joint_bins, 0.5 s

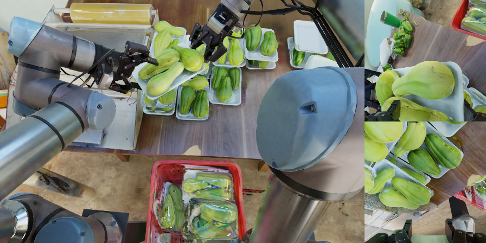R joints 94 -61 69 -68 -54 -133, 552 27 245, -44 56 -70, -79 -62 0, 53. L joints 74 -100 127 -150 -125 -59, 455 155 276, 28 -68 -68, -42 55 -72, 88. Camera 74 2 752, 44 8 -89, 9 -100 -5

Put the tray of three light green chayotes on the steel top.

133 130 128 116 134 143 153 144 137 118 144 118 153 254
